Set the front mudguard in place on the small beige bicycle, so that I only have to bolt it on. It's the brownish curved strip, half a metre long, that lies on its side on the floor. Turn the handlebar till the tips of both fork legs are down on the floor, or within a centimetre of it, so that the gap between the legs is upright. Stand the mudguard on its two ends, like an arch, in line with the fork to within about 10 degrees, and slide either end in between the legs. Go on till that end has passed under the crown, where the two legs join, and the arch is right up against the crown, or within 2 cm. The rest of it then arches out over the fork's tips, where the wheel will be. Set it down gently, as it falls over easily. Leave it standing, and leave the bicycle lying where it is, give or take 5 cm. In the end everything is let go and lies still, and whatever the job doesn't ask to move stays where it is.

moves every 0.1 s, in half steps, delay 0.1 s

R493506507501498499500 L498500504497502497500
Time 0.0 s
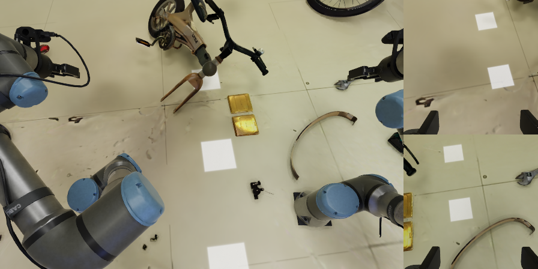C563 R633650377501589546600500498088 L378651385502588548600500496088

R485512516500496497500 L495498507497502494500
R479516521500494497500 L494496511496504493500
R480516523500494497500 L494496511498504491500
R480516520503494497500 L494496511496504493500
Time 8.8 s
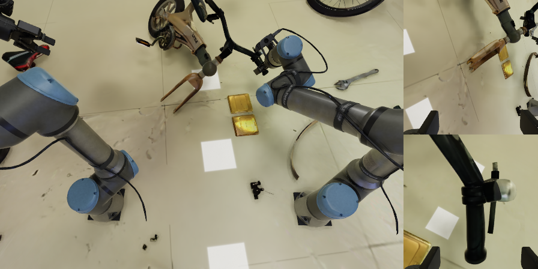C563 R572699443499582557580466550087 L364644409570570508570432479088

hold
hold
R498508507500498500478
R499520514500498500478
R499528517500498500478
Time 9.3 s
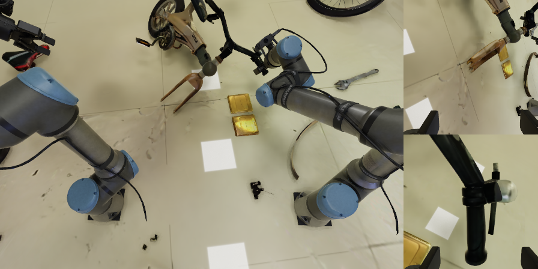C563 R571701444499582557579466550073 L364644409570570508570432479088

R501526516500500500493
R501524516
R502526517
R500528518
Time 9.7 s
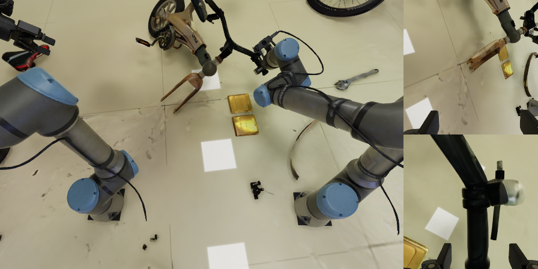C563 R571705446499582557579466550066 L364644409570570508570432479088

R499526517
R499526517
R501526516
R502528517
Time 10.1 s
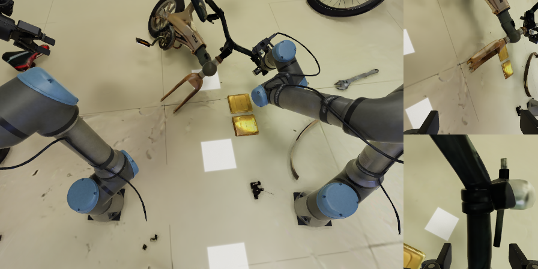C563 R571710450499582557579466550066 L364644409570570508570432479088

R502522514
R501512507499500499487
R501502501499500499487
R500500500499500499487
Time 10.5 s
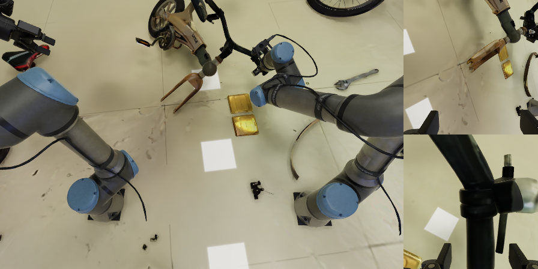C563 R571713451499582557579466550060 L364644409570570508570432479088

hold
hold
hold
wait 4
R500500500500500500460
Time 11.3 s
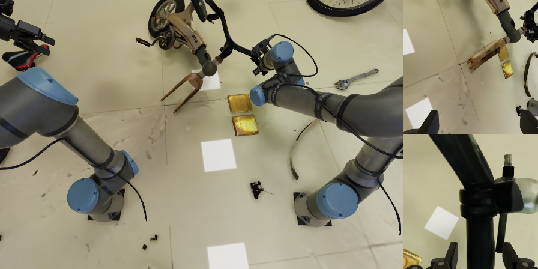C563 R571713451500582557579466551053 L364644409570570508570432479088

R500500500500500500460
R500500500500500500460
R501500501500500500463
R503500500500500500464
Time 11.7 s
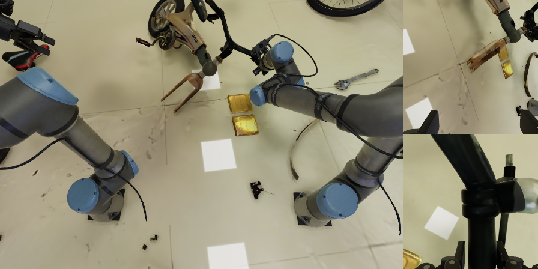C563 R571713451500583556579466551036 L364644409570570508570432479088

R501500501500500500464
R501500499500500500464
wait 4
R503498489496504498490
R506494476492508497490
R504494475490508495490
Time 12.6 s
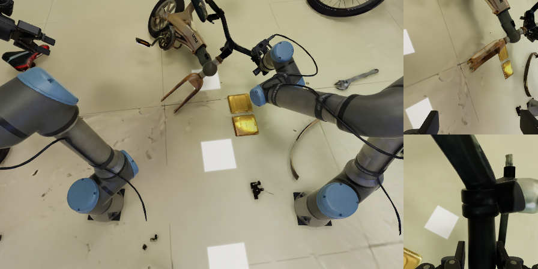C563 R572713450502584555580466550036 L364644409570570508570432479088

R501492475492508494490
R500492473489510494490
R500492467489512494490
R500492467488510495490
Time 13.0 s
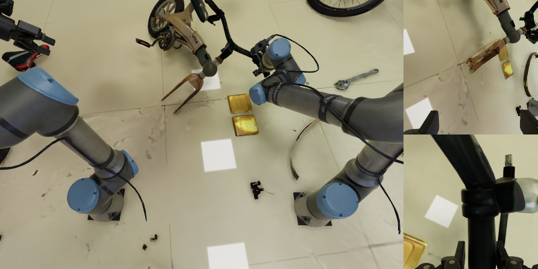C563 R572711445508587549582466547036 L364644409570570508570432479088

R500490467489510494490
R499488466486510494490
R499492474490510495490
R499492474490508495490
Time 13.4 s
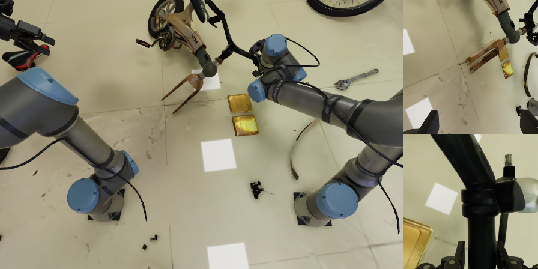C563 R573710439514590541583466544036 L364644409570570508570432479088

R497490473490510495490
R496486466486510494490
R496488469489510494490
R496488471489510494490
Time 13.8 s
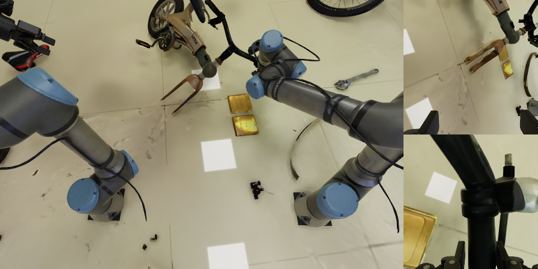C563 R572708434520592534585466541036 L364644409570570508570432479088

R493486471489512494490
R495486470488512495490
R493486471488510495490
R492486473488510495490
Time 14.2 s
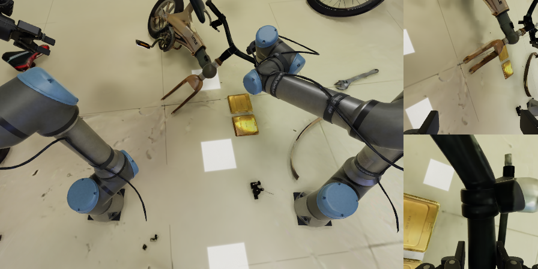C563 R572705429525593526586466537036 L364644409570570508570432479088

R490484471488512495490
R490484471489512494490
R489484472490510495490
R485480465485514492490
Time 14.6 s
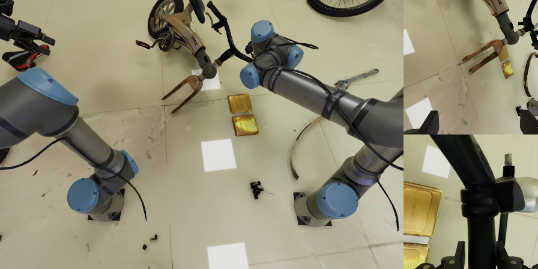C563 R571702424531594517588465534036 L364644409570570508570432479088

R483474457481518490490
R479468452478522490490
R477468456479520492490
R477470462481520490490
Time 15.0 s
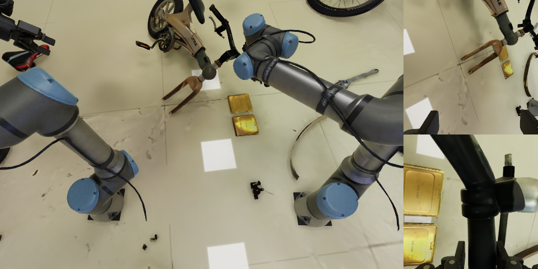C563 R568697416537593500589464527036 L364644409570570508570432479088

R476472465481518490490
R478474469485516492490
R479476473486514494490
R485486484492508497490
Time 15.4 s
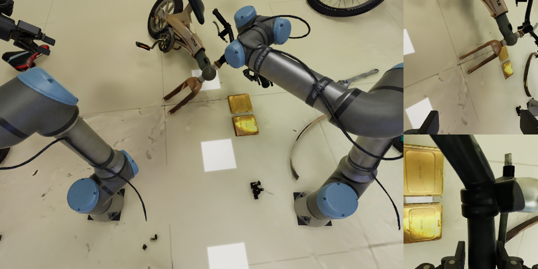C563 R565692411541590488590462522036 L364644409570570508570432479088

R492494494
R497500500
R497500500
R497502500
R496500501
R497500500
R497500500
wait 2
R497500500500500500540
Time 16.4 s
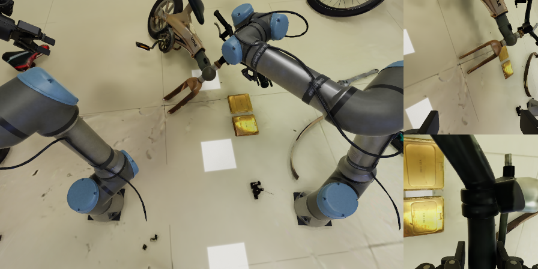C563 R564691409542589484590462521036 L364644409570570508570432479088

R497500500500500500540
R497500500500500500540
R497500500500500500540
R486474505500500500532
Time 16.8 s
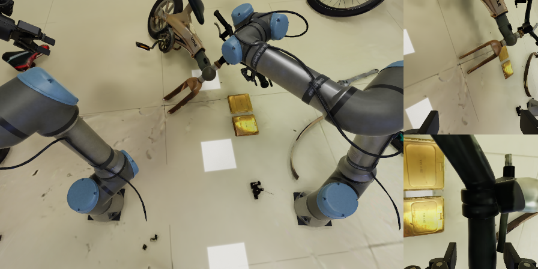C563 R564691409542589484590462521067 L364644409570570508570432479088

R474448510500500500521
R480416496501508501509
R497406481501514504500
R513430472501516504500
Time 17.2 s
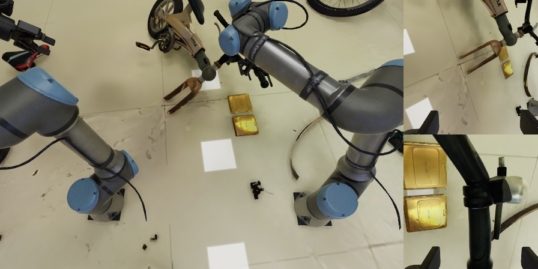C563 R560681409541590483591462519087 L364644409570570508570432479088

R520462477501512504500
R525486477501510501500
R525486477501510501500
R524486479501510501500
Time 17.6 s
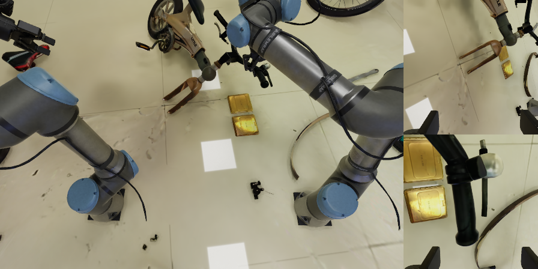C563 R564673405537591481593464510087 L364644409570570508570432479088

R524486479500510503500
R525486480500510503500
R521490484501508501500
R522492483501508501500
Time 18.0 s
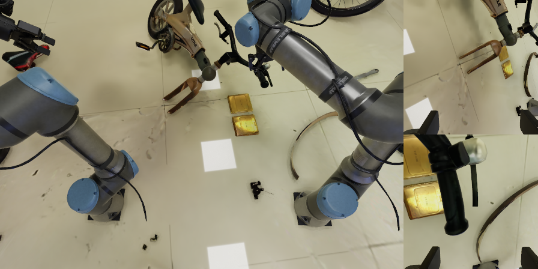C563 R568671401535591478594465505087 L364644409570570508570432479088

R522492480501510501500
R525492477500512503500
R527492479500512503500
R527492479500510503500
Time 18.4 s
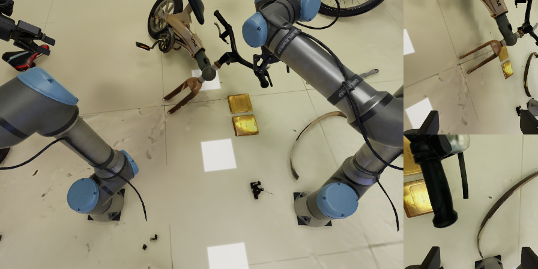C563 R572670397532592476594466499087 L364644409570571508570432479088

R527492479503510503500
R525492480503510503500
R519494485501508501500
R519502488500508503500
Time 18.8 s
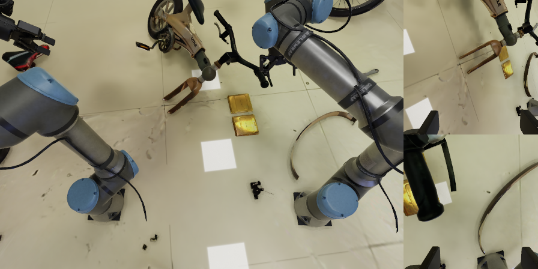C563 R576669394529592476594468493087 L364644409570571508570432479088

R522512488500508503500
R526518487501510501500
R525518489501510501500
R525518489501512501500
